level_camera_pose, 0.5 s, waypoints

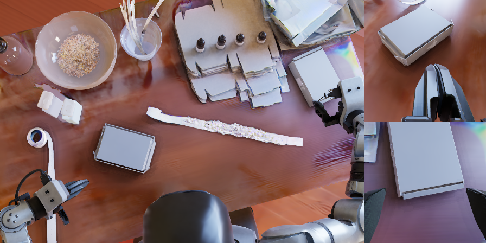R 361 972 215, -15 78 60, 97 1 24, 81. L -223 955 16, 74 50 45, 52 1 -86, 0. Camera 1029, 0 99 16, 100 0 0
R590743304485578560597501524081 L444739254574550545552501414000

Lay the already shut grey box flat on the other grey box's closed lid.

R592743305478579557594502534081
